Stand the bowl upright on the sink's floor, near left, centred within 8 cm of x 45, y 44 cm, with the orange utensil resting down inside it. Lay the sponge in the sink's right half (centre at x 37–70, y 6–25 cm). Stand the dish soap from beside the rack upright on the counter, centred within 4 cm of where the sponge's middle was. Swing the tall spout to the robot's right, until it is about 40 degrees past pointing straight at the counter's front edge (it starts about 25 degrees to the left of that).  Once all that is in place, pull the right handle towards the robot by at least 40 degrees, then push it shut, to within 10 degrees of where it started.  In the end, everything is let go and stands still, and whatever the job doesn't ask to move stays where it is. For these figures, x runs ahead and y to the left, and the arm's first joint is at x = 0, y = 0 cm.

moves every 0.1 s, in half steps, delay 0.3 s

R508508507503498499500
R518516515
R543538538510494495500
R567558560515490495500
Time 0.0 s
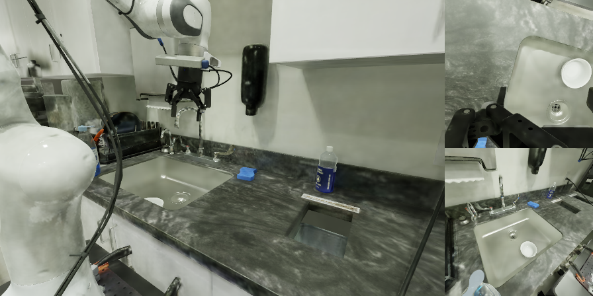C516 R469530424487599492407490535088e418448327

R593580581518486492500
R608594593521484491500
R617602603523482492500
R619602608523482492500
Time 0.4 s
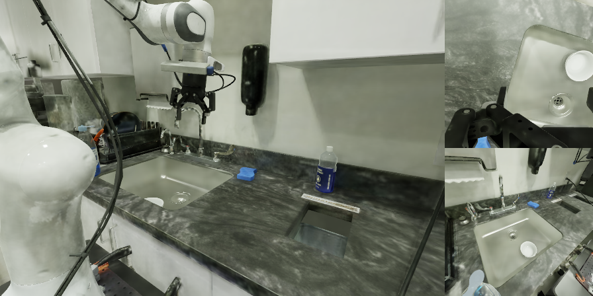C516 R476536430490599498406491532088e421448331

R621598613524482492500
R624594617524482492500
R626594617525480490500
R628594618525480490500
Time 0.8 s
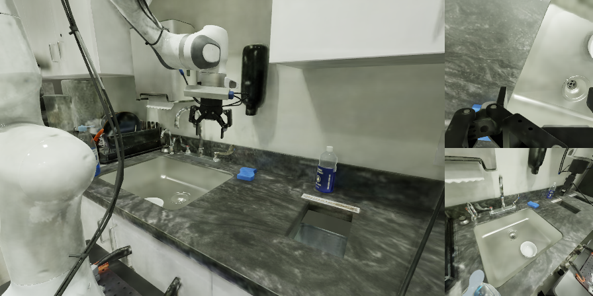C516 R490550442494600507403493524088e428449342

R630596619525480490500
R630596619525482490500
R623590614525482490500
R614584610525484490500
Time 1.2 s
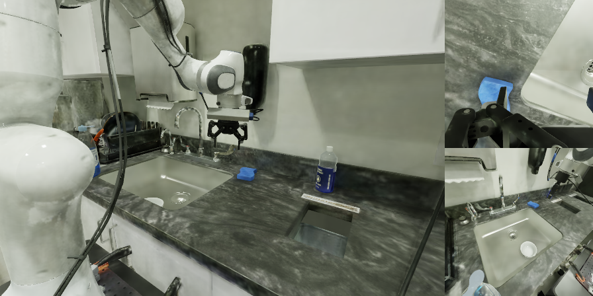C516 R508566458498598520401496514088e440455360

R589562592520486493500
R570542574517490496500
R546518554512494496500
R528500539510496497500
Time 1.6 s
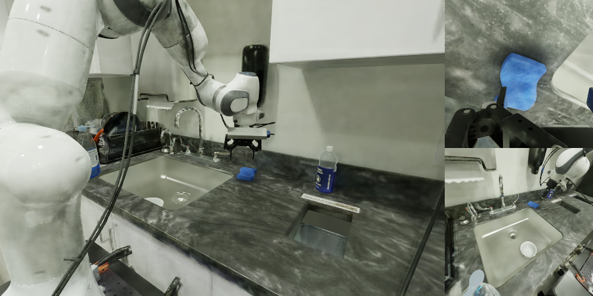C516 R523580471501596529400499506088e450465372

R518490526507496498500
R512488520507496498500
R509490516507498498500
R508492514506498500500
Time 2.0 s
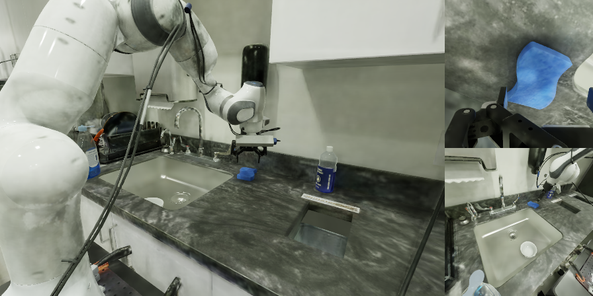C516 R528583475501595531400500505088e455470377

R508494512506498500500
R508494512506498500500
R508494512
R508494512
R508494512
R509494510
R508496507
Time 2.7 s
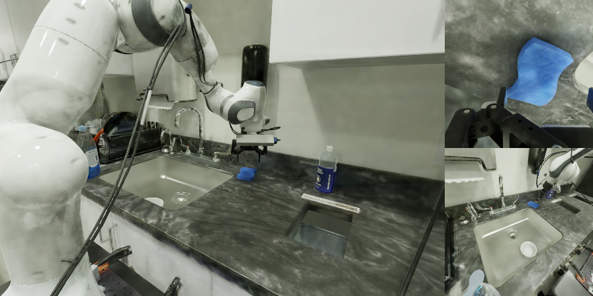C516 R528583476501595532400500504088e455470377

R504500506
R500502504
hold
hold
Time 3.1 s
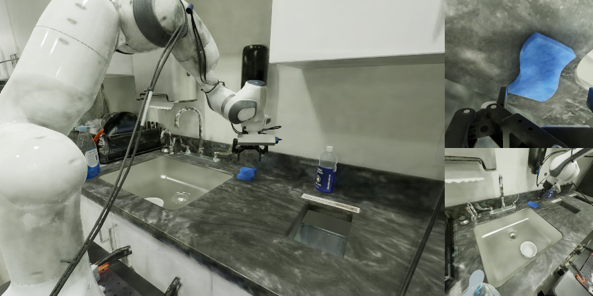C516 R529582477501594534400500504088e456470377

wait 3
R499510504
R497520507
R493548519498504499500
R491574529
R495588535
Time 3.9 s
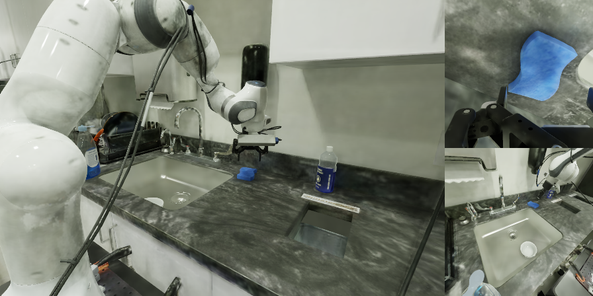C516 R529582477501594534400500503088e456471377

R498594538
R502576533
R506556530
R505530521
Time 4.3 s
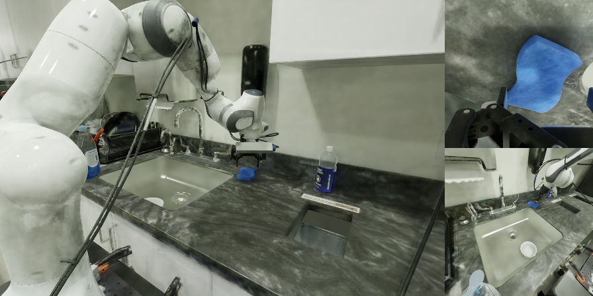C516 R527592480501594534400500503088e458475381

R505510515
R503498510
R500494506
R499496504
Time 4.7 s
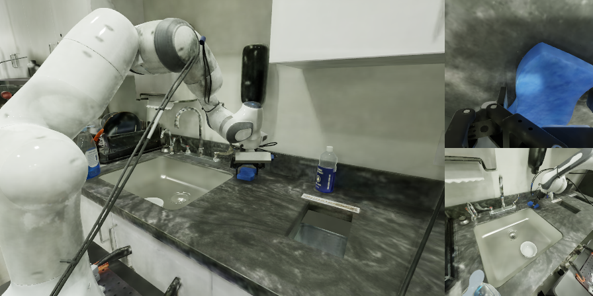C516 R528601483501594534400500504088e461481385

R497498503
R497498503500504500460
R497498503500504500460
R497498503500504500460
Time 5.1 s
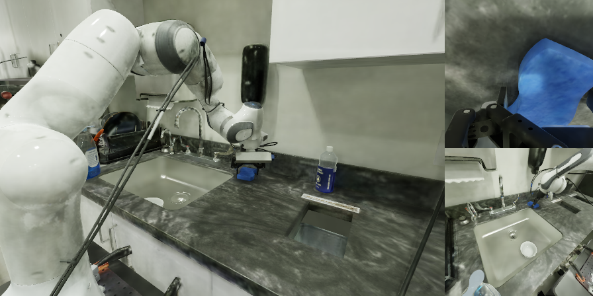C516 R528601484502594534400500504088e461482385

R496498500500504500460
R496500500499504502469
R494502500497504501476
R494502498497504501476
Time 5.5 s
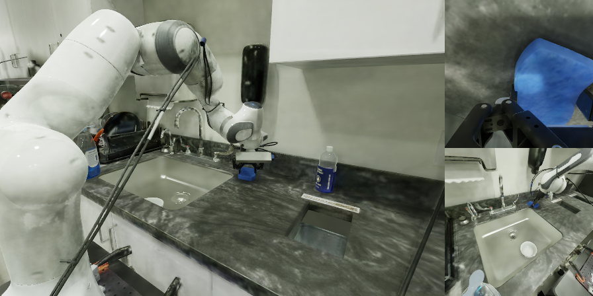C516 R529601484502594534400500504062e461482385

R496500499497502501476
R496500499
R496500499
R496500499
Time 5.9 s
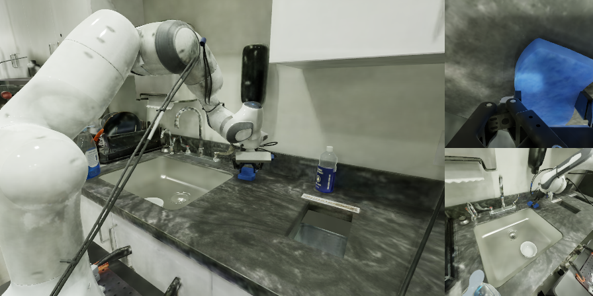C516 R528601484502594535400500505059e461482386

R496500499
R496488494
R497474490
R491448484
R483422476
R445424475496514500490
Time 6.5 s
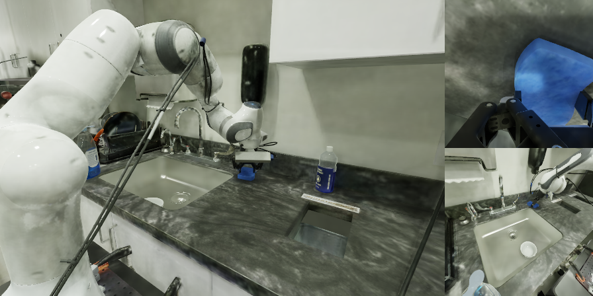C516 R528601485502594535400500505059e461482385

R408434471493526502490
R358460469490538503490
R329480470489544500490
R315492469489548500490
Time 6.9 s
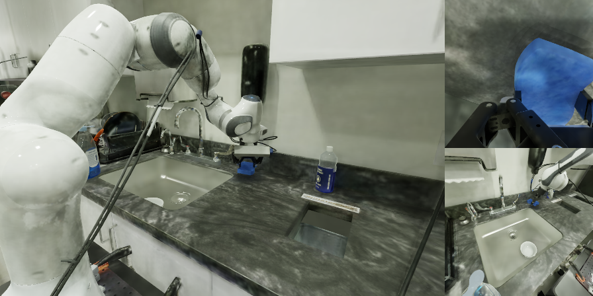C516 R527593486503593536400499509059e457478384

R314496466490552498490
R329506464490554498490
R345516464492556499490
R383554465494542500490
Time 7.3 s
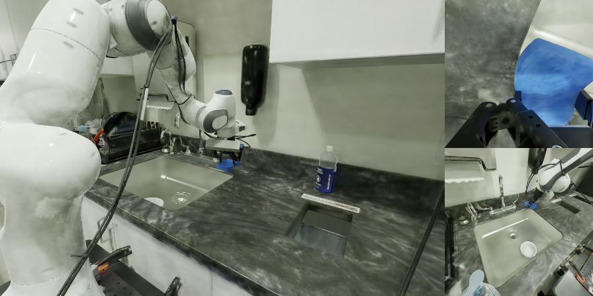C516 R499591488509595529406498534059e441470384

R418588468496526499490
R465628469499514497490
R499658474500508496490
R514666482
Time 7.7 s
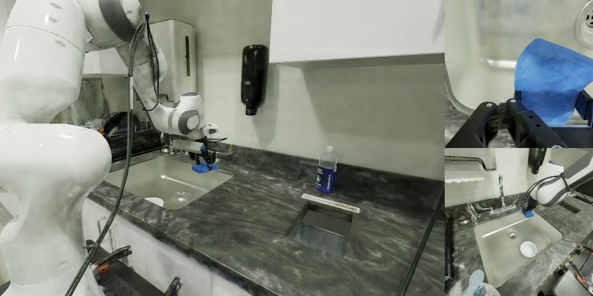C516 R477596487513596524415499553059e429468386

R514662491
R513630501
R509602510
R508572514
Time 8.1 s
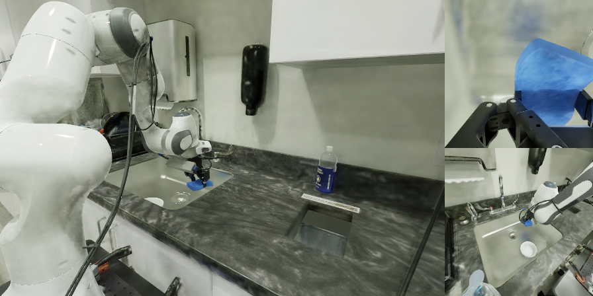C516 R474617482516596522417501556059e429476394

R506554513
R505530510
R505514508
R504504506
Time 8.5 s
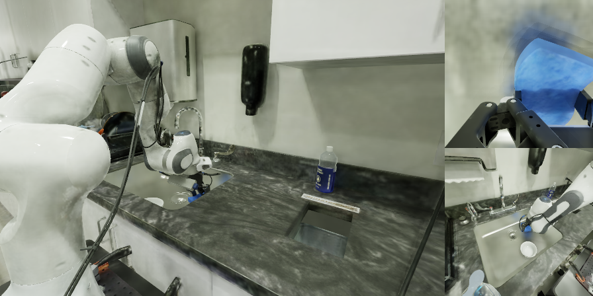C516 R474633482516596521418501557058e432487401

R505500504
R504500501
hold
hold
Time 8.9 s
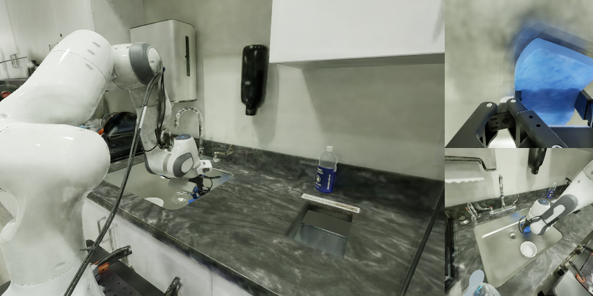C516 R475636483516596522418501557058e432490403

hold
hold
hold
hold
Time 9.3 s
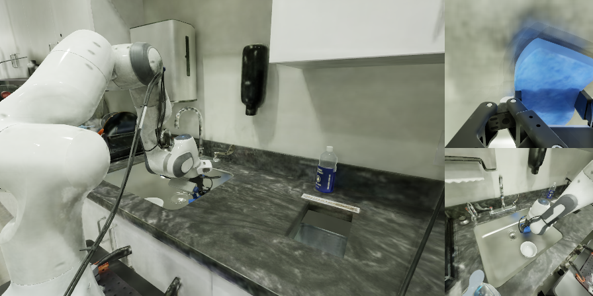C516 R475636483516596522418500558058e433490403

hold
hold
hold
hold
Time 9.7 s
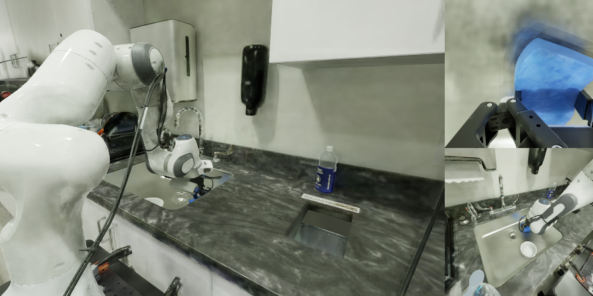C516 R475636483516596523418500557058e434490403

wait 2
R500498500498500499520
R500498500498500499520
R500498500498500499520
R500498500498500499513
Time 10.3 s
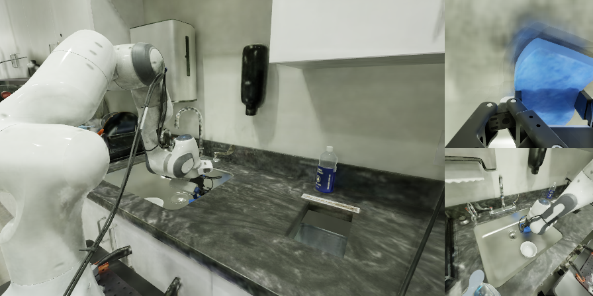C516 R475636483516596523418500557058e434490403

hold
hold
hold
hold
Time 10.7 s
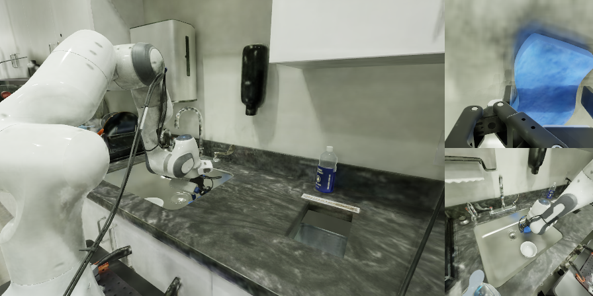C516 R475636483516596523418500557078e434490403

hold
hold
hold
hold
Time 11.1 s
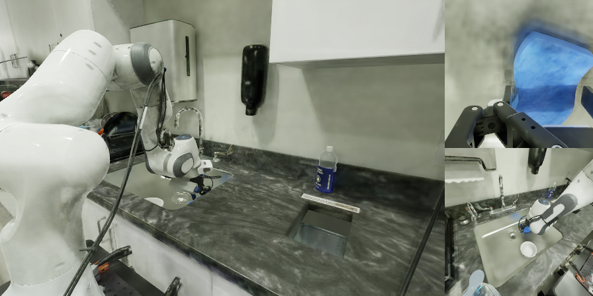C516 R475636483516596523417501556078e433490403

R499486497
R497470497
R490426494
R482384491
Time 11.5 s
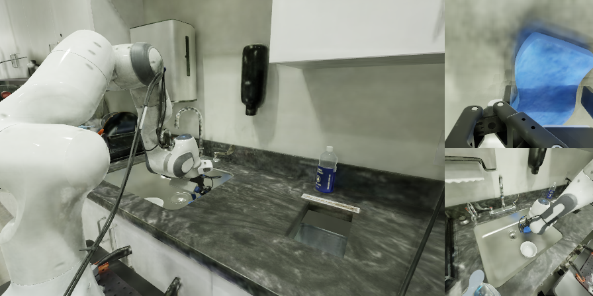C516 R475636483516596522417501556078e433490403

R449354493503478503500
R417340492503454503500
R388346491505430504500
R371354491505416504500
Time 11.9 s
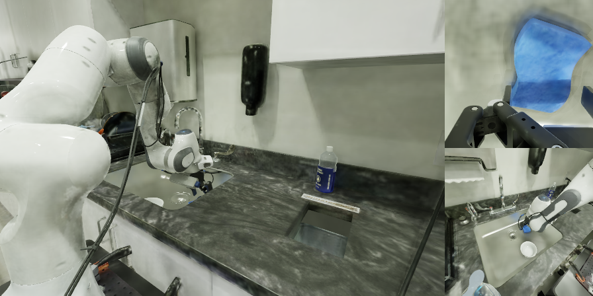C516 R475628485517596523417501556078e431486400

R368360492506410502500
R372364493506406500500
R375366497508404497500
R376368499508404497500
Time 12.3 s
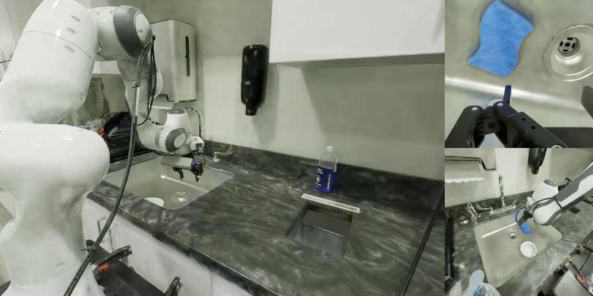C516 R459608490506595530404497528078e431472389

R378374500508406497500
R380380501510406497500
R383386502511406498500
R388394502511406500500
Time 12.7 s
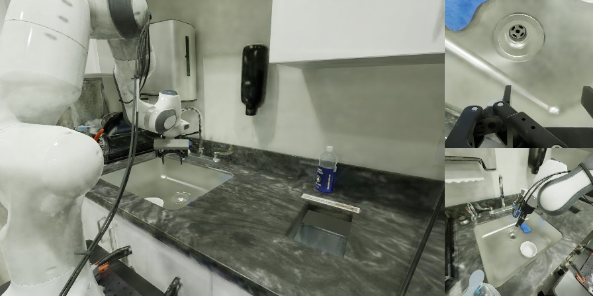C516 R436587493488594532403496476078e432462377

R387400499513410505500
R384402496513414510500
R372406487517418522500
R363408477520420531500
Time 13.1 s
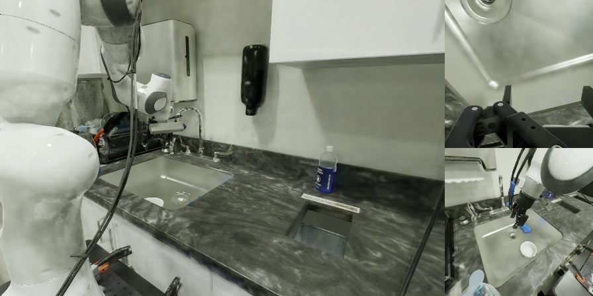C516 R419573493475593527421497439078e430458372

R360418463522422538500
R364428454521422540500
R376440450521428540500
R386448452520432538500
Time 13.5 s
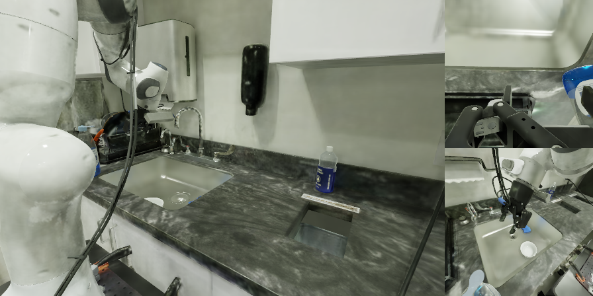C516 R398559491454587519453494412078e429457369

R414464467516448530500
R439476481512462524500
R470488495509478516500
R490494503505488510500
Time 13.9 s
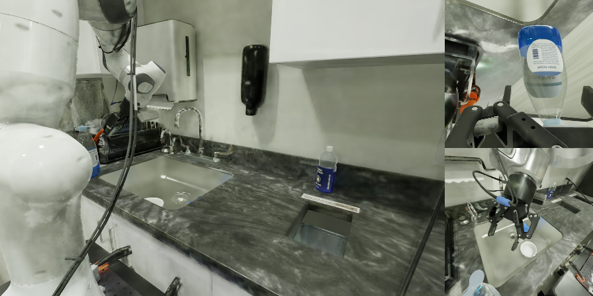C516 R375549482432573503492496400078e430457369

R502498507504494506500
R504498506
R504498506
R505498504
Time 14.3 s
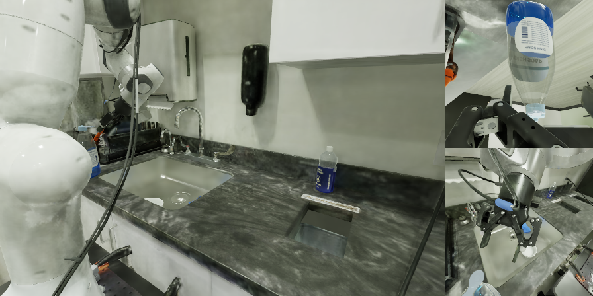C516 R371548480428569498501498400078e430458371

R505498504
R505498504
R505500504
R505500504
R505502504
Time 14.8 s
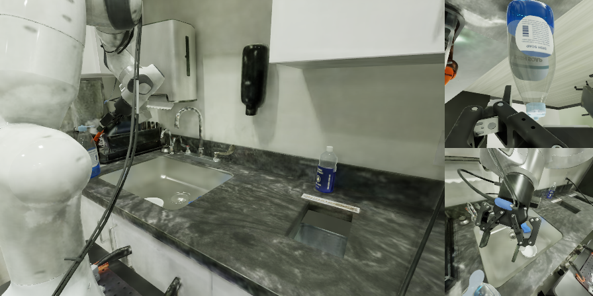C516 R371547481427569498502499400078e431458371

R503502503
hold
hold
hold
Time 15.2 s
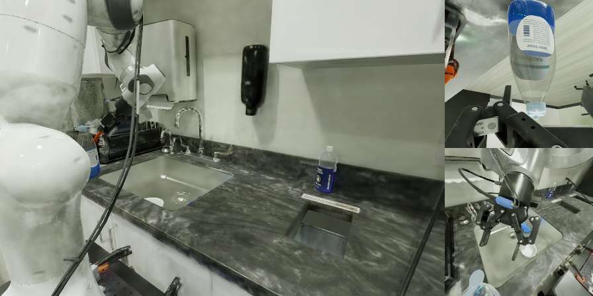C516 R371547481427568498502499400078e432458371

R489504502
R476506501
R438512500
R408518501
R390522502
R383524502499506497500
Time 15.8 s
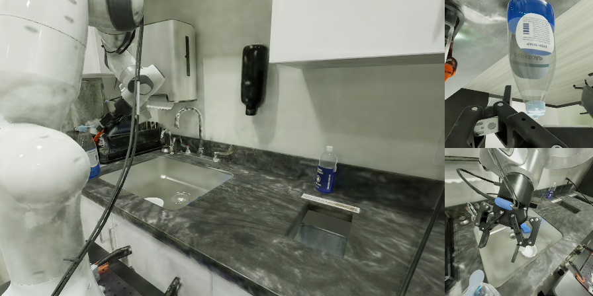C516 R370547481426568497503499400078e431459372

R407522503499508497500
R431518506499508497500
R463514507499508497500
R484510509499508497500
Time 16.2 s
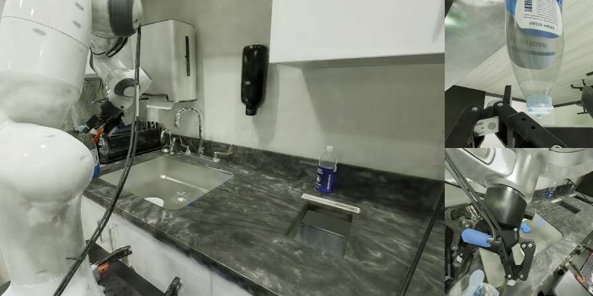C516 R354549480426567496505500400078e429460374

R495508509499508497500
R498506510499508497500
R498506506499506497500
R497504503
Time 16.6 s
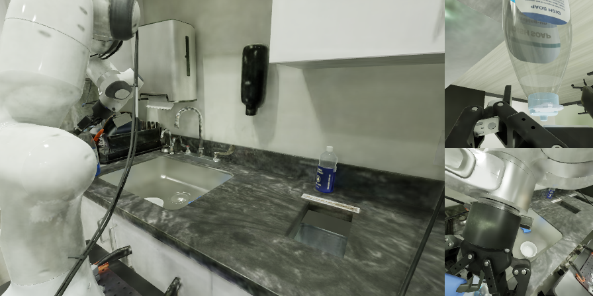C516 R348550480426567497505500400078e428461376

R497504503499504497460
R497504503499504497460
R497504503499504497460
R497504503501504498460
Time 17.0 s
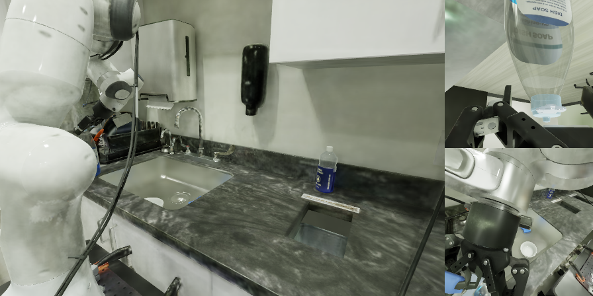C516 R348551480426567497504500400077e428461376

R497504503501504498460
R496504500499502497460
R496504500499502497460
R496504500499502497460
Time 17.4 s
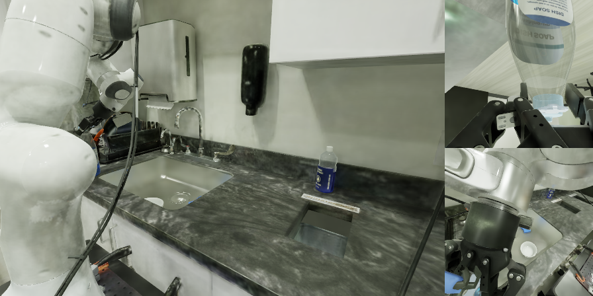C516 R348550481426568498503500400043e428461376

R498504499499502497460
R498504499
R498504499
R498504499
